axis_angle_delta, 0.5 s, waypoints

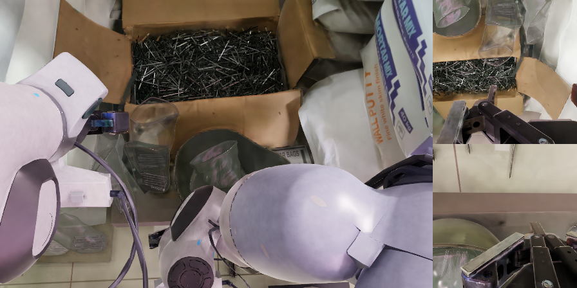R 210 67 155, 34 16 -93, -12 99 12, 0. L 342 175 501, 46 -1 -89, 2 100 0, 88. Camera 81 -16 1030, 37 -3 -93, -4 -100 1

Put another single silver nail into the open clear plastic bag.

right position: -1.6 -0.7 -14.3; rotation: -0.51 0.75 -0.42 15.4; gripper: 2.8
